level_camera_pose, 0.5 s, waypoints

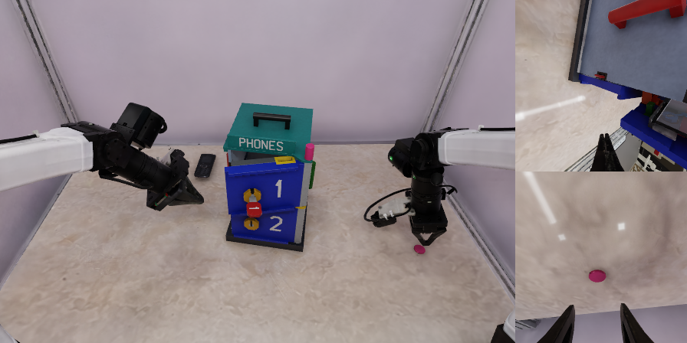R 384 601 491, 25 97 -4, 16 0 99, 45. L -123 491 491, 66 73 17, 72 -68 11, 0. Camera 664, 0 65 76, 100 0 0
R596650373525597496516500599045 L469623373566573517572432511000

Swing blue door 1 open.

R596650373526597496515500599045 L481621375583556499554422533000
